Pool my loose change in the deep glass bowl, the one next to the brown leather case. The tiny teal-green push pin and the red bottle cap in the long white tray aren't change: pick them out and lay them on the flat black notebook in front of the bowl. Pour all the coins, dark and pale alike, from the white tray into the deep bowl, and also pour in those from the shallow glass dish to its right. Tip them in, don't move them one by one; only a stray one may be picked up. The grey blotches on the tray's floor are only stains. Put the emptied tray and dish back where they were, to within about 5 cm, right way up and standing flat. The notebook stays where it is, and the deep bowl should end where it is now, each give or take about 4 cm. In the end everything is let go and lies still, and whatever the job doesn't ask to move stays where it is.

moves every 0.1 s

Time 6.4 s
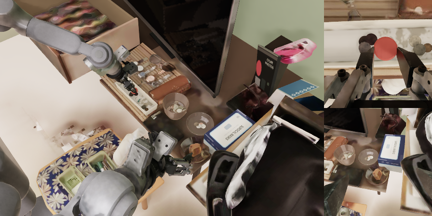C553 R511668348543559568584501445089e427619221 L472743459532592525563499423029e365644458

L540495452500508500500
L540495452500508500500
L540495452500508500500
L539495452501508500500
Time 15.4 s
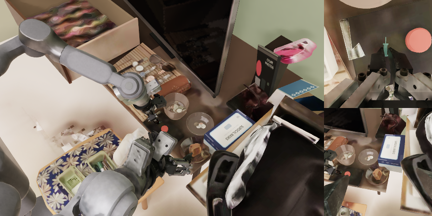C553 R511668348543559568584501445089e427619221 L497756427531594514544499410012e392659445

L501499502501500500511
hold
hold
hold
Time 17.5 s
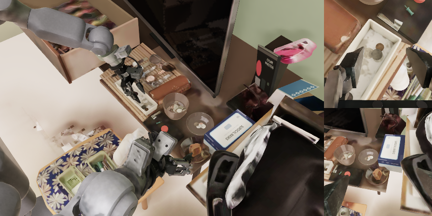C553 R511668348543559568584501445089e427619221 L479739449548585477468493406058e362638458

L476503543499524493519
L477504541499523493513
L478505540499522493518
L480504540499522493513
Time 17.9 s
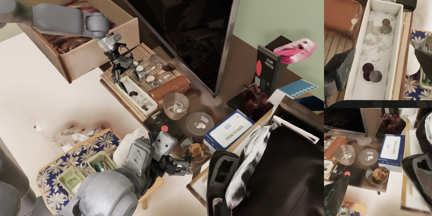C553 R511668348543559568584501445089e427619221 L469740462545578457435495424078e361643459

L486504533500516495512
L492503525501509497507
L497500512500504498500
L500500505
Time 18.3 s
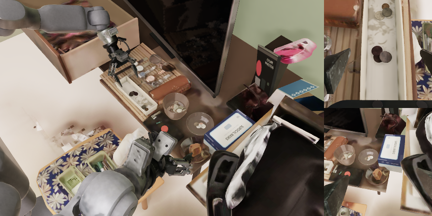C553 R511668348543559568584501445089e427619221 L466740470542577452426498433087e365649459

hold
hold
hold
L505508494
L509515490
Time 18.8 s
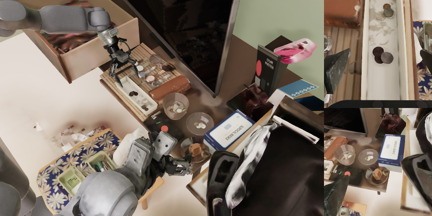C553 R511668348543559568584501445089e427619221 L467742469542577452426498433087e366650459

L512522484
L513524484
L511522486
L509519489
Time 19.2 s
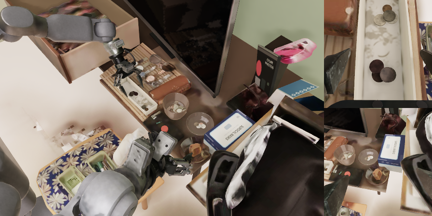C553 R511668348543559568584501445089e427619221 L472751462542577451426498433087e370655457

L507515493
L507513493
L504507496501500500462
L502502499501500500462
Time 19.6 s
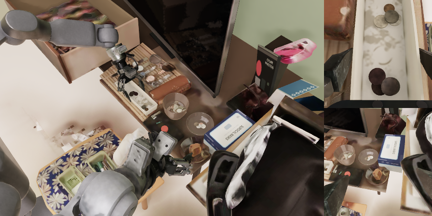C553 R511668348543559568584501445089e427619221 L474755460542577451426499433074e373657456

L500500501500500500471
L499500501500500500482
L500500501500500500482
L500500501500500500482
hold
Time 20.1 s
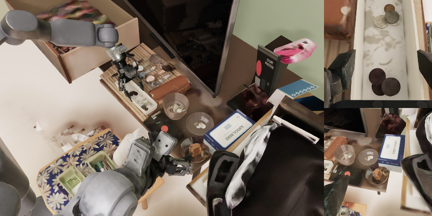C553 R511668348543559568584501445089e427619221 L474755460542577452426498433069e373657456

hold
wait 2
L500493500
L500485500
L500473500504500503490
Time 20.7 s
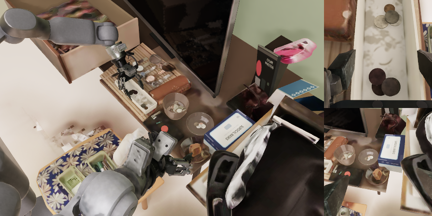C553 R511668348543559568584501445089e427619221 L474752461541578452426498433069e372654456

L500467500508500506490
L502463499511501508490
L501465499512501510490
L501473498510501508490
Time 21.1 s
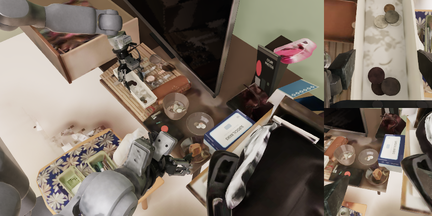C553 R511668348543559568584501445089e427619221 L474738461531588464426499433069e374640454

L500481498507501505490
L497493500503500503490
L499497500
hold
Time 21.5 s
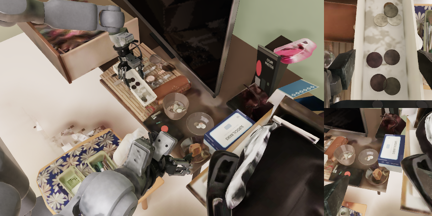C553 R511668348543559568584501445089e427619221 L474735460528591468425499433069e375636453

hold
hold
hold
hold
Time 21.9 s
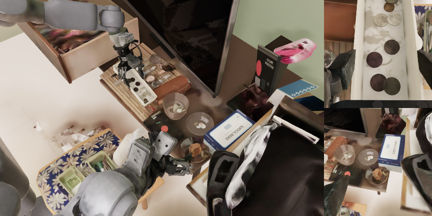C553 R511668348543559568584501445089e427619221 L474735460528591468425499433069e375635453

hold
hold
L500488500501500501490
L500477499
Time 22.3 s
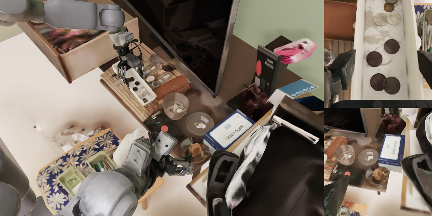C553 R511668348543559568584501445089e427619221 L473734461527591468426498433069e375635452

L519466504507501499490
L535464509512502497490
L554475513515503494490
L563488520517503491490
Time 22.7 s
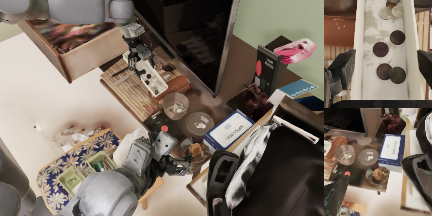C553 R511668348543559568584501445089e427619221 L489722464531594484424514437069e384629445

L559495516520505492490e533512480
L550492513522507494490e528508480
L536487502520511496490
L522486496520514498490
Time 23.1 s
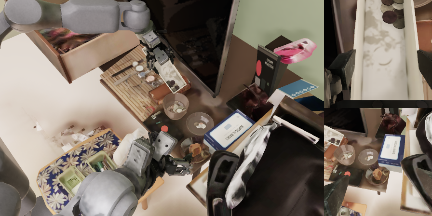C553 R511668348543559568584501445089e427619221 L507719468537593508419536454069e394631438

L515488495520516498490
L515490491519519498490
L513494488517520498490e495493501
L513494489516520497490e491496507
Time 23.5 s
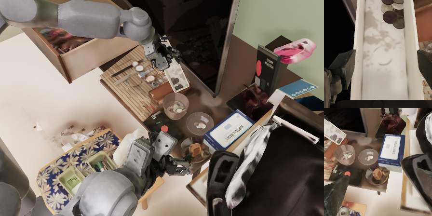C553 R511668348543559568584501445089e427619221 L512715467543588522413546485069e394625435

L513496485513520494490
L512497483513521494490
L507498485513521494490
L506499486513521493490e483500514
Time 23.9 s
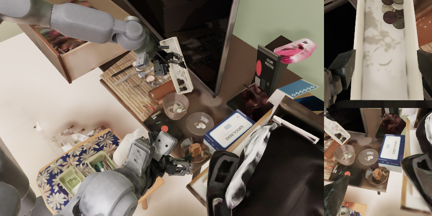C553 R511668348543559568584501445089e427619221 L518713461558578524418554520069e391622436

L503501486512520491490e479505519
L503502481510520490490
L499504480510520490490
L497504485510519489490
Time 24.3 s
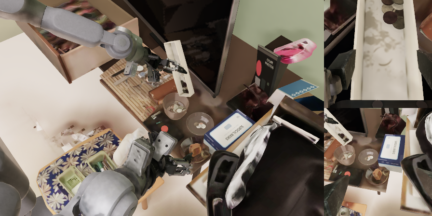C553 R511668348543559568584501445089e427619221 L520712456577562517441558556069e383623443

L494505489508516490490e481513518
L493506489507514490490e482517519
L494505488506512489490
L493506488506512489490
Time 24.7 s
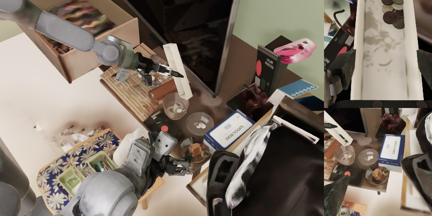C553 R511668348543559568584501445089e427619221 L518713452588547507463558573069e376628449

L490508490506511488490
L488509493505509487490
L485509492505506487490
L485508492506505486490
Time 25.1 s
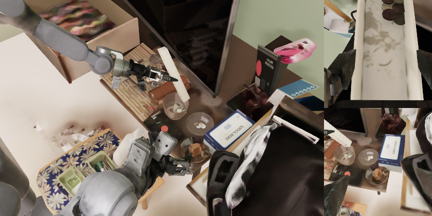C553 R511668348543559568584501445089e427619221 L514714450596528500484556581069e373635453

L484508490506504485490e491531512
L483510492505502484490e490537512
L485509493503500487490
L489508492503500490490
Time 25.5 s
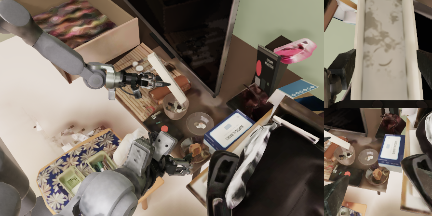C553 R511668348543559568584501445089e427619221 L509717448600509500496552585069e370646457

L494503495502501494490
L497504498e494511503
Le494506503
hold
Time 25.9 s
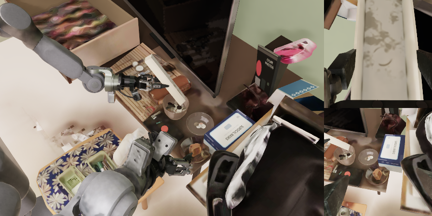C553 R511668348543559568584501445089e427619221 L507718447600504499499550586069e369650458

hold
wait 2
L498497500496499503490
L497493501492497505490
L495483501485494508490
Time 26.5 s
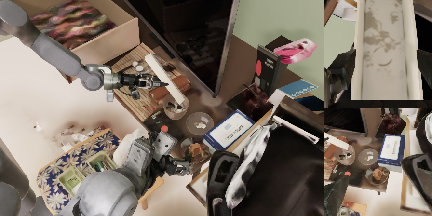C553 R511668348543559568584501445089e427619221 L506717448599511503492558581069e365647459

L493479499480493512490e471483507
L492475499478492512490e469482506
L491476500477491512490
L487487499478492513490
